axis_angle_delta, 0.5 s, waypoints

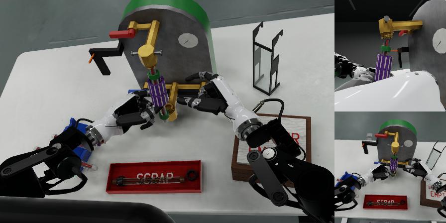R 430 -67 155, 19 94 28, 98 -17 -11, 52, tips -42 116 190, -42 184 204, -49 122 152, -69 128 142, -89 134 133. L 415 -10 125, 20 -95 25, 96 14 -25, 14, tips 37 103 197, 40 153 209, 44 111 154, 66 116 149, 87 119 142. Camera 6 -209 714, 53 25 -81, 13 -97 -22

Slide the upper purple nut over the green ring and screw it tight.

right position: 0.0 0.0 0.0; gripper: 5.8; thumb: 0.0 0.1 0.0; index: 0.0 -0.1 0.0; middle: 0.0 0.0 0.0
left position: 0.3 0.0 1.3; rotation: -0.26 -0.95 0.19 0.2; gripper: 0.0; thumb: 0.0 -0.1 0.0; index: 0.0 0.0 0.0
